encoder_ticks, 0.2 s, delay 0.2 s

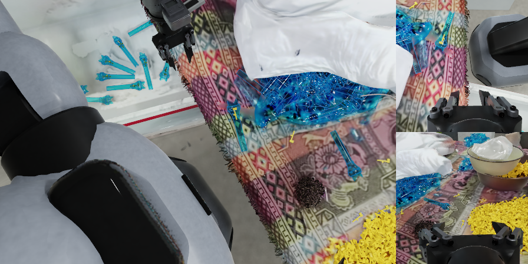R joints -117 72 71 137 25 -32 -38, 298 -315 162, 79 25 -57, 28 -96 -2, 90. L joints 50 3 6 -120 -17 15 57, 269 285 100, -5 -33 -94, -99 11 1, 38. Camera 104 -14 1010, 11 15 -98, 81 -58 0
713,2870,2857,3603,2329,1681,1613,90,2622,2079,2116,678,1854,2215,2697,38

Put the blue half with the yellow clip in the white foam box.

713,2870,2857,3603,2329,1681,1613,90,2529,1858,2099,682,2030,2304,2892,43
